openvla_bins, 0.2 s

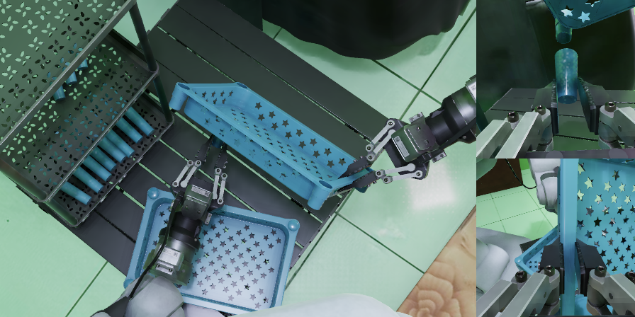R 146 36 1019, -81 48 34, -45 -88 17, 12. L -32 -31 1212, 34 -89 32, 93 36 0, 18. Camera 1334, 0 -23 -97

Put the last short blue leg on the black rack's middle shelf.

128 128 128 128 128 128 0 128 127 128 128 128 128 0
